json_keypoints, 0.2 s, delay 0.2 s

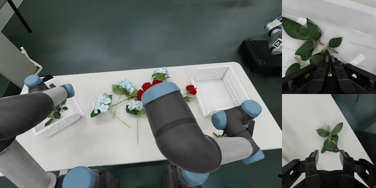R 185 -503 99, -1 0 -100, -82 57 1, 45. L 481 518 54, 0 1 -100, -69 -73 0, 4. Camera -99 -19 976, 57 -4 -82, -9 -100 -2
{"right": {"points": [186.0, -503.0, 218.9, 211.8, -521.9, 98.8, 158.4, -484.3, 99.1]}, "left": {"points": [481.0, 517.6, 174.5, 472.5, 509.7, 54.4, 488.6, 526.9, 54.5]}}

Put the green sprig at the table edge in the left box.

{"right": {"points": [185.8, -503.0, 218.9, 211.7, -521.9, 98.7, 158.2, -484.2, 99.1]}, "left": {"points": [481.3, 517.8, 165.3, 473.6, 511.0, 45.3, 487.4, 525.8, 45.3]}}
